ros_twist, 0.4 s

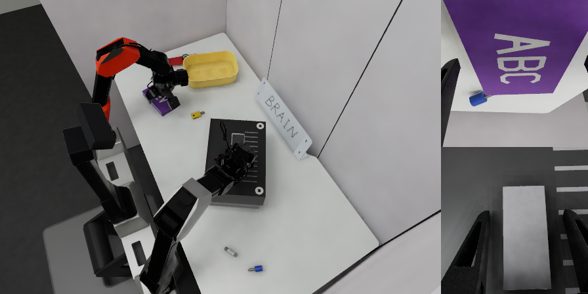R 412 -85 139, 41 70 -58, 86 -51 -1, 55. L 279 359 52, -8 33 -94, -97 -23 0, 102. Camera 107 -571 1157, 23 45 -86, 90 -45 0

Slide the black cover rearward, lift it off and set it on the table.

right_twist: {linear: {x: -0.005, y: 0.003, z: 0.000}, angular: {x: 0.00, y: 0.01, z: -0.02}}
right_gripper: {position: 0.000}
left_twist: {linear: {x: 0.000, y: 0.000, z: 0.000}, angular: {x: 0.00, y: 0.00, z: 0.00}}
left_gripper: {position: 0.103}
